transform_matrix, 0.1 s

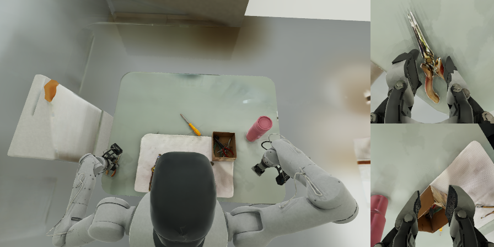R 259 -391 181, -18 7 -98, -66 73 17, 38. L 274 427 9, 21 -17 -96, -62 -78 0, 33. Camera 65 -16 1336, 35 2 -94, 6 -100 0
right matrix: -0.732 -0.657 -0.180 0.259 -0.676 0.734 0.069 -0.391 0.086 0.172 -0.981 0.181; gripper: 0.038
left matrix: 0.752 -0.625 0.210 0.274 -0.602 -0.781 -0.167 0.427 0.268 -0.001 -0.963 0.009; gripper: 0.033

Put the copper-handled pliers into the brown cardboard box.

right matrix: -0.732 -0.657 -0.180 0.260 -0.676 0.734 0.070 -0.392 0.086 0.173 -0.981 0.181
left matrix: 0.750 -0.629 0.201 0.272 -0.607 -0.777 -0.168 0.427 0.262 0.004 -0.965 0.007; gripper: 0.000
